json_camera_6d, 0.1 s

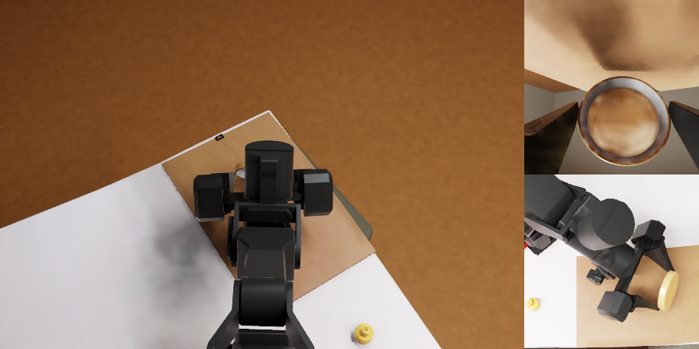R -2 3 946, -5 -35 94, -100 5 -3, 73. Camera 856, 0 -53 -85
{"arm": {"position": [-0.002, 0.003, 0.946], "rotation": [0.035, 0.936, 0.350, -0.998, 0.049, -0.031], "gripper": 0.073}}

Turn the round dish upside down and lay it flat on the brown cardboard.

{"arm": {"position": [-0.002, 0.006, 0.951], "rotation": [0.045, 0.936, 0.350, -0.998, 0.057, -0.026], "gripper": 0.071}}
